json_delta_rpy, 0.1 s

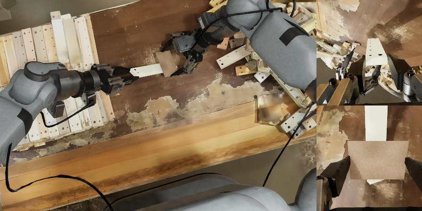R 430 -105 81, -7 64 -76, 99 10 0, 75. L 416 2 119, 8 -78 -62, 83 40 -40, 30. Camera 136 4 1257, 15 -4 -99, -26 -96 0

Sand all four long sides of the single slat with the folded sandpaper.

{"right": {"position": {"x": 0.2, "y": 2.3, "z": 1.5}, "rotation": {"roll": 0.2, "pitch": 0.1, "yaw": 0.1}, "grip": 0.34}, "left": {"position": {"x": -0.7, "y": 0.2, "z": -0.6}, "rotation": {"roll": -0.2, "pitch": 1.8, "yaw": 1.3}, "grip": 0.00}}
